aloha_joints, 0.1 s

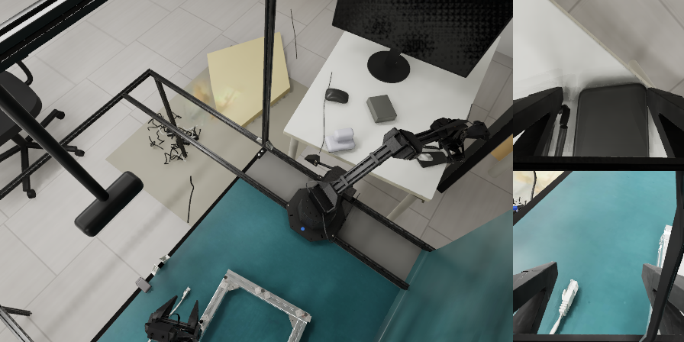R joints 19 10 51 -6 -42 -2, -155 -44 115, -36 87 -33, 91 41 8, 62. L joints 154 51 -34 -6 59 21, 281 1009 22, 19 19 -96, 71 -70 0, 61. Camera 95 -17 1220, -28 37 -89, 80 60 0
[2.693, 0.889, -0.598, -0.098, 1.025, 0.365, 0.99, 0.325, 0.176, 0.884, -0.110, -0.732, -0.037, 1.00]

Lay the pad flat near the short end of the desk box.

[2.681, 0.896, -0.595, -0.088, 1.024, 0.363, 0.99, 0.325, 0.176, 0.884, -0.110, -0.732, -0.037, 1.00]
